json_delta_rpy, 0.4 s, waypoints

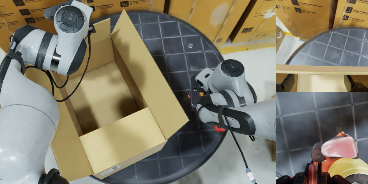R 416 -251 105, 0 0 -100, 99 -17 0, 17. L 664 246 333, 46 14 -88, 31 -95 1, 90. Camera 86 82 1164, 37 -5 -93, -12 -99 0

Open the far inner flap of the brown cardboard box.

{"right": {"position": {"x": -0.3, "y": -0.1, "z": -0.1}, "rotation": {"roll": 0.0, "pitch": 0.0, "yaw": -0.1}, "grip": 0.00}, "left": {"position": {"x": 71.1, "y": 21.8, "z": -17.3}, "rotation": {"roll": -2.5, "pitch": 8.6, "yaw": 0.2}}}
